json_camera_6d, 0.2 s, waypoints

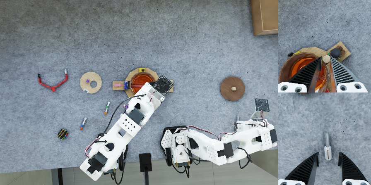R 344 111 664, 1 0 100, 100 6 -1, 23. L 65 -11 592, 41 -45 79, 76 64 -3, 9. Camera 696, -1 -1 -100
{"right": {"position": [0.344, 0.111, 0.664], "rotation": [0.064, -0.998, 0.002, 0.998, 0.064, -0.013], "gripper": 0.023}, "left": {"position": [0.065, -0.011, 0.592], "rotation": [0.495, -0.618, -0.611, 0.765, 0.644, -0.032], "gripper": 0.009}}

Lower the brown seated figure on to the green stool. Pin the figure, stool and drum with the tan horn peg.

{"right": {"position": [0.344, 0.111, 0.664], "rotation": [0.064, -0.998, 0.002, 0.998, 0.064, -0.013], "gripper": 0.023}, "left": {"position": [0.065, -0.011, 0.592], "rotation": [0.495, -0.618, -0.610, 0.765, 0.644, -0.032], "gripper": 0.000}}
